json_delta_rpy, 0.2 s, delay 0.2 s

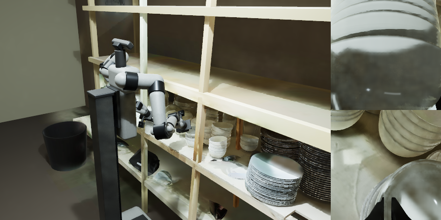R 421 -70 113, 72 31 -63, 62 -71 35, 6. L 344 246 96, 60 25 -76, -37 93 1, 88. Camera -761 -1414 906, 56 75 -34, 80 -60 0

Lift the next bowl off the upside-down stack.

{"right": {"position": {"x": 0.9, "y": -1.1, "z": 0.2}, "rotation": {"roll": -0.1, "pitch": 0.0, "yaw": 0.2}, "grip": 0.26}, "left": {"position": {"x": 0.2, "y": 0.1, "z": 0.4}, "rotation": {"roll": 0.2, "pitch": -0.1, "yaw": 0.0}, "grip": 0.51}}
